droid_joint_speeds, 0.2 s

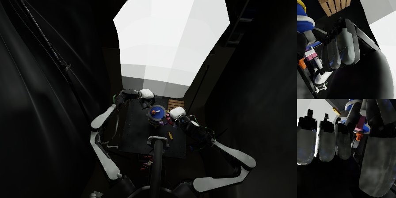R joints 1 -51 39 -48 -37 -17, 401 -111 155, -17 46 -87, -94 -33 1, 13, tips 39 91 66, 41 52 71, 22 74 4, 36 74 -10, 49 73 -28. L joints 9 -78 108 -79 44 135, 529 66 131, -43 -47 -77, 73 -68 0, 11, tips 24 -89 81, 24 -50 83, 23 -73 23, 40 -70 13, 57 -68 2. Camera -108 38 1168, 56 4 -83, 11 -99 3

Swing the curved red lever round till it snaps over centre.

[0.03, -0.03, 0.33, 0.77, 0.41, -0.99, 1.00, 0.000, 0.000, 0.000, 0.000, 0.000, 0.000, 0.000, 0.000, 0.000, 0.000, 0.000, 0.000, 0.000, 0.000, 0.000, -0.02, 0.04, -0.08, 0.02, -0.12, -0.04, 1.00, 0.000, 0.000, 0.000, 0.000, 0.000, 0.000, 0.000, 0.000, 0.000, 0.000, 0.000, 0.000, 0.000, 0.000, 0.000]
